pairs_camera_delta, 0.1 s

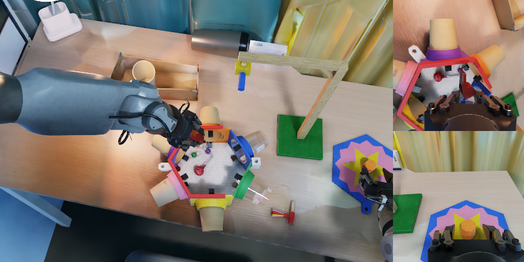R 486 105 1085, 14 -45 88, 98 16 -8, 55. L 8 21 1024, 40 24 88, 47 -88 3, 28. Camera 1089, 0 -41 -91

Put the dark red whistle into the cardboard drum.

R: position x=+0 y=+0 z=+0 grip=+1 | L: position x=+33 y=+17 z=-6 rotation rx=+0.6 ry=+2.0 rz=+5.5 grip=-28
